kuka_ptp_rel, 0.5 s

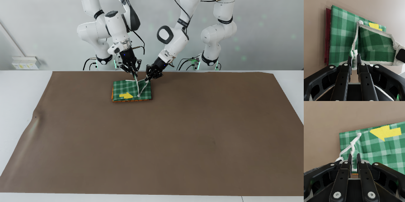R joints 14 -39 26 -162 34 148 18, 334 -139 144, 31 29 -90, -2 -95 -31, 12. L joints 21 -12 -89 -139 -115 172 27, 312 -68 83, 32 -62 -72, 14 -72 68, 12. Camera 1052 -40 879, -59 0 -81, -1 100 1

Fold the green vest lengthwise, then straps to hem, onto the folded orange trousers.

R: PTP_REL {A1 0.36, A2 2.61, A3 1.74, A4 -0.12, A5 1.08, A6 3.30, A7 0.34}
R: GRIP(0.0)
L: PTP_REL {A1 1.51, A2 -2.94, A3 -0.87, A4 -1.56, A5 -3.28, A6 -2.89, A7 1.84}
L: GRIP(0.0)
